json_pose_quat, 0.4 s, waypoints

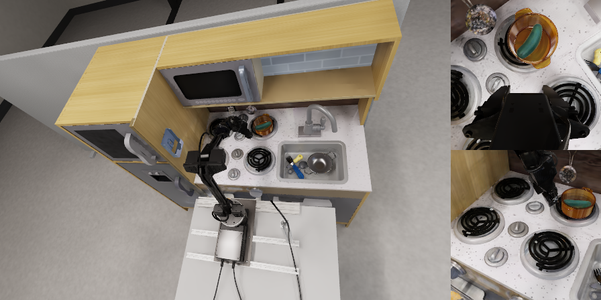R 335 -10 164, 34 -18 -92, -55 -83 -5, 44. Camera -198 -251 988, 45 32 -83, 16 -95 -28
{"arm": {"position": [0.335, -0.010, 0.164], "rotation": [0.034, 0.937, -0.288, 0.193], "gripper": 0.044}}

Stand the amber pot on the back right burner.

{"arm": {"position": [0.332, -0.004, 0.167], "rotation": [0.038, 0.938, -0.286, 0.192], "gripper": 0.045}}
